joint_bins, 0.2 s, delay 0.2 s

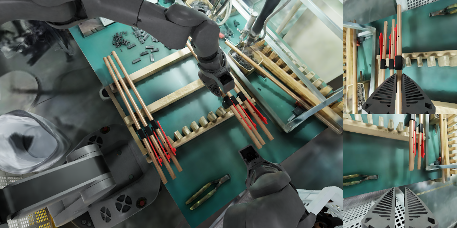R joints 67 -64 -130 -107 21 -37 46, 606 -340 171, 36 -1 -93, 93 -2 36, 26. L joints -36 13 98 -59 -28 36 -50, 677 -41 115, 25 -28 -93, -96 2 -27, 15. Camera 353 -215 850, 15 25 -96, 86 -51 0

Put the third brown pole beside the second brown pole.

128 128 128 128 128 128 128 56 129 128 128 128 129 127 129 22
